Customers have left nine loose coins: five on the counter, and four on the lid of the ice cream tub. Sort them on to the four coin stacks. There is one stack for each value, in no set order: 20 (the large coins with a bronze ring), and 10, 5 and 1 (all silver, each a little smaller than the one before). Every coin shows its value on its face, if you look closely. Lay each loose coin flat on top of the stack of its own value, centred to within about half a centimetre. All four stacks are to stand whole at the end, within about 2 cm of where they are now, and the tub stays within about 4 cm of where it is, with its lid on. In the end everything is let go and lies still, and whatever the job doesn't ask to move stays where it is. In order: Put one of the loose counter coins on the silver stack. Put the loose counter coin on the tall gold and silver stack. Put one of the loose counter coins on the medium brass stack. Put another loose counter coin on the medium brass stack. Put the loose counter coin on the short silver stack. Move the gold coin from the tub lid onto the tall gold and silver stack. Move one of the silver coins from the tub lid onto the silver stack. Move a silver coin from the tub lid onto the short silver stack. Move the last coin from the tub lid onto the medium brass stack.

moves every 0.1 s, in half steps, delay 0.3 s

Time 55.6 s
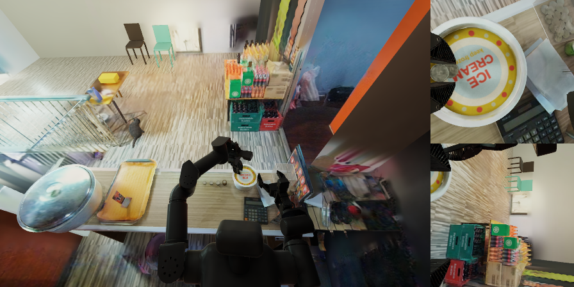C551 R572732383487525596599499514106e585763262 L532754393529594483451499413024e460685337

L413544484498494500500
L417560487498494500500
L425572485500494500500
L428574487500494500500
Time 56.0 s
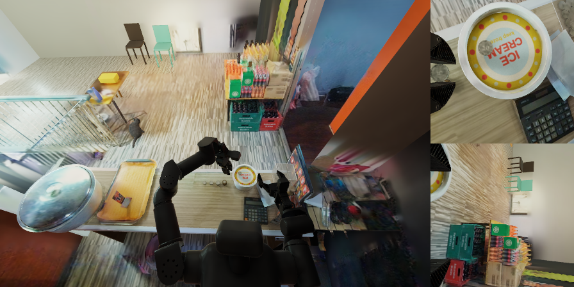C551 R572732383487525596599499514106e585763262 L514753391531594485455500411024e441681335

L432574486498494500500
L436572487498492500500
L448560488498494500500
L461548490498494502500
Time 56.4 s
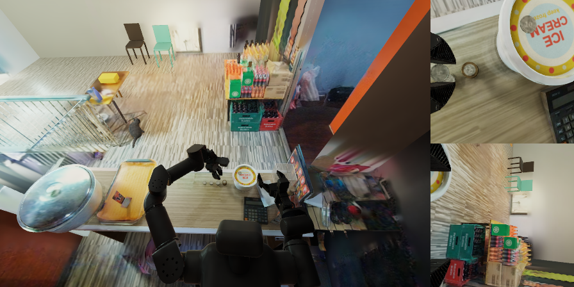C551 R572732383487525596599499514106e585763262 L499767389532594487459501409024e429686331

L474534495
L481524496
L487514499500498500500
L492508500
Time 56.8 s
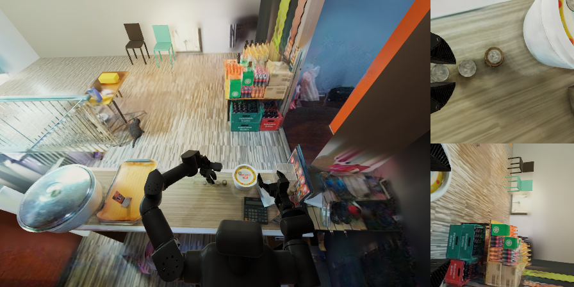C551 R572732383487525596599499514106e585763262 L490778388532594487463500407024e423691329

L496504499
L498502498
hold
hold
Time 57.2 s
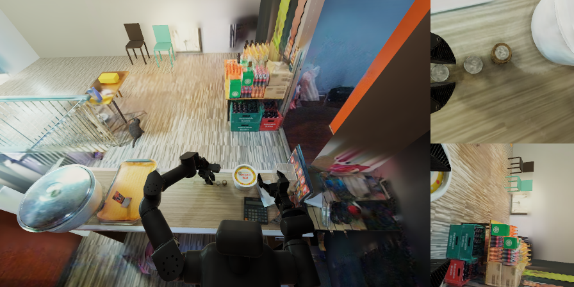C551 R572732383487525596599499514106e585763262 L488780387532594488464500407024e422692328

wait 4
L498506500
L498510500
L500508500
hold
L502500500500500498514
L502500500500500498513
L500500502500500500510
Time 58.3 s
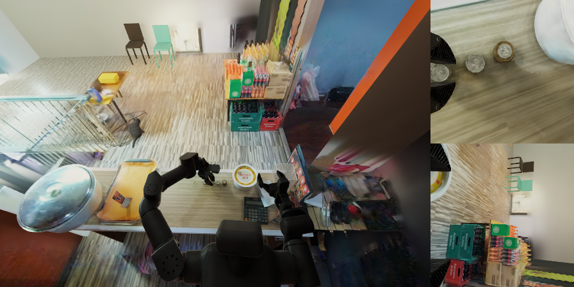C551 R572732383487525596599499514106e585763262 L487782387532594488465500406024e422692328

hold
hold
hold
hold
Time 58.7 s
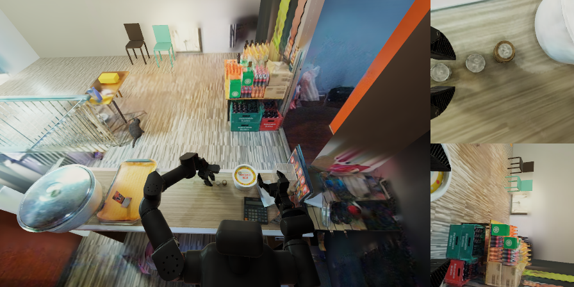C551 R572732383487525596599499514106e585763262 L487782387532594488465500406035e422692328

L502490500
L502484500
L519468502
L536456505502498502500
L563436509
L579424508502502502500
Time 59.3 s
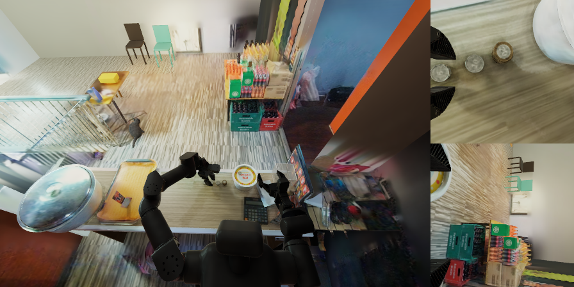C551 R572732383487525596599499514106e585763262 L487780387531594487465499406035e423691328

L586420510
L586422512503502503500
L589432514
L595438513503500503500
